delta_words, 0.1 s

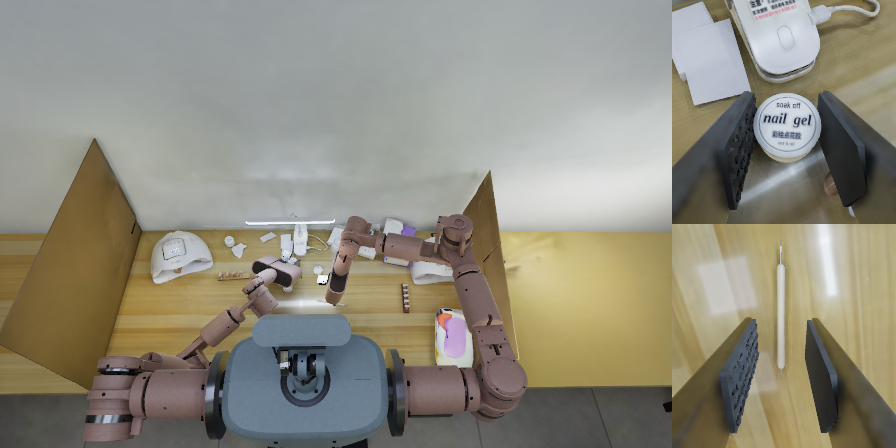R 13 1306 581, -13 99 2, 19 1 98, 27. L -131 1355 732, 30 71 64, 91 -1 -41, 33. Camera 1380, 2 83 55, 100 -2 0

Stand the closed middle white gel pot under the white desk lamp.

R left 1 down 9 near 1 tipaway 0 close 1 L up 1 tipaway 0 open 13
